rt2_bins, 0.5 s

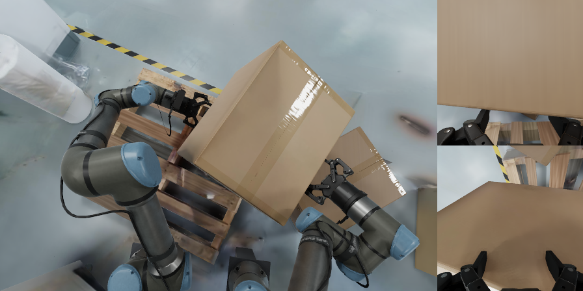R 436 -356 528, 62 56 -55, -77 55 -32, 88. L 638 19 361, -22 -94 -24, -96 26 -13, 88. Camera 302 -106 1326, 21 8 -97, 12 -99 -6

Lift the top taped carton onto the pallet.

0 133 142 110 128 128 130 0 132 143 108 128 129 130 0
